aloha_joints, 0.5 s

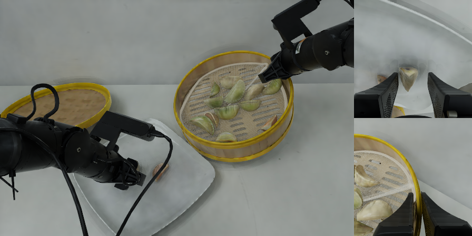R joints 12 115 -85 -12 18 -10, 542 -196 144, 72 9 -69, 40 -86 31, 9. L joints -23 100 -48 -5 16 4, 339 137 39, 40 -19 -90, 42 91 0, 43. Camera 9 23 531, 70 0 -72, -1 -100 -2
[-0.399, 1.740, -0.845, -0.089, 0.287, 0.071, 0.44, 0.218, 2.001, -1.476, -0.209, 0.317, -0.175, 0.09]

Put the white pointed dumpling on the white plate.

[-0.397, 1.447, -0.730, -0.059, 0.463, 0.045, 0.44, 0.158, 2.045, -1.479, 0.136, 0.296, -0.484, 0.00]
